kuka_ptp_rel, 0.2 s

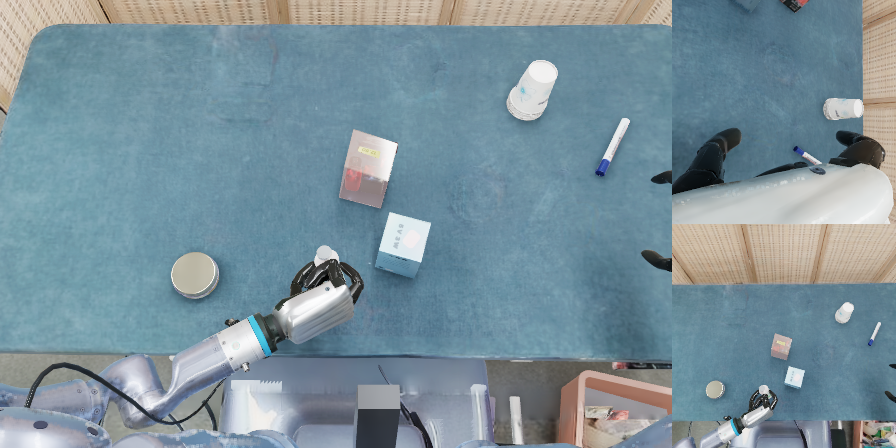R joints 5 -66 1 -97 -90 92 -7, 323 -373 238, 51 40 -76, 82 3 57, 89, tips -2 80 135, -9 154 141, -21 78 98, -34 85 78, -49 82 68. L joints -11 -104 -16 -81 144 50 85, 291 57 113, 88 -5 -48, 0 -99 12, 34, tips -12 91 121, 1 124 142, 12 81 93, 28 85 80, 45 83 72. Camera 24 35 876, 40 1 -91, 3 -100 0

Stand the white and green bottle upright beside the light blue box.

R: GRIP(95.8)
L: PTP_REL {A1 -1.29, A2 -1.00, A3 0.39, A4 0.73, A5 1.88, A6 -1.04, A7 2.09}
L: GRIP(14.0)
